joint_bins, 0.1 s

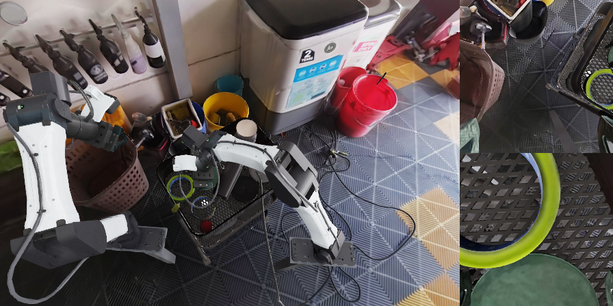R joints 58 130 100 -46 -13 -42, 230 126 28, -5 33 -94, 98 20 1, 97. L joints 21 69 85 -85 17 38, 231 345 275, 43 -16 -89, -34 -94 1, 83. Camera -123 1 861, 48 1 -88, 7 -100 2

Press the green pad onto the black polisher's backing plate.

128 127 127 128 130 128 255 128 128 128 128 128 128 217
